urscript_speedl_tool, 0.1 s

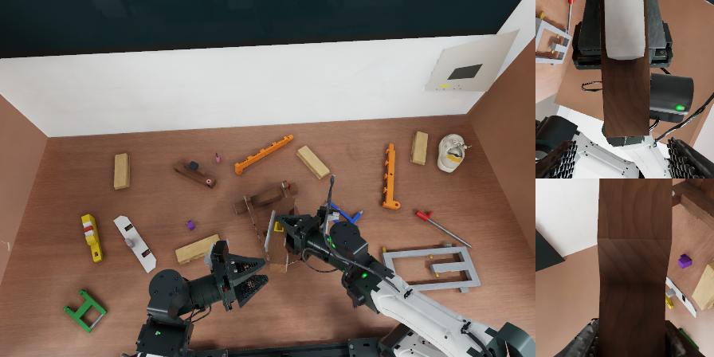R 30 673 243, -77 29 56, 5 91 -40, 28. L -21 625 119, 94 7 33, -7 -92 39, 54. Camera 865, -1 88 48, 100 1 0

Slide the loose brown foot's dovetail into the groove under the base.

speedl(in_tool([0.005, 0.008, -0.001, 0.00, 0.00, 0.00]), a=5) # right
rq_move(255) # right
speedl(in_tool([0.000, 0.000, 0.000, 0.00, 0.00, 0.00]), a=5) # left
rq_move(103) # left
